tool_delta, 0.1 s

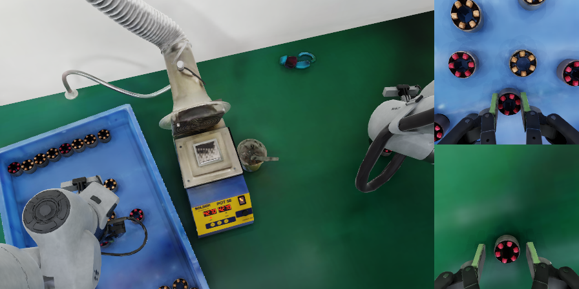R 453 871 506, -2 99 17, 100 0 8, 60. L -268 868 258, -4 98 17, 97 0 26, 34. Camera 893, 0 86 51, 100 0 0

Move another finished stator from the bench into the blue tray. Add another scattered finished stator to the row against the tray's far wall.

R500500500500500500499 L506500476500500500467
